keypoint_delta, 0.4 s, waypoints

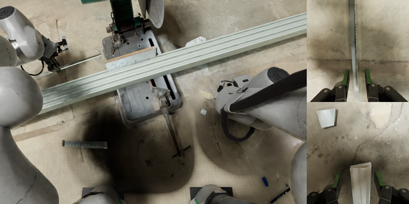R 344 799 222, -1 100 -2, 44 2 90, 65. L -477 801 450, 0 100 -1, 39 -1 -92, 33. Camera 828, 0 95 32, 100 0 0

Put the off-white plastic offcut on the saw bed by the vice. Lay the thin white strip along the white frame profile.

R498523503502502504502498504 L498520504501501497497500505
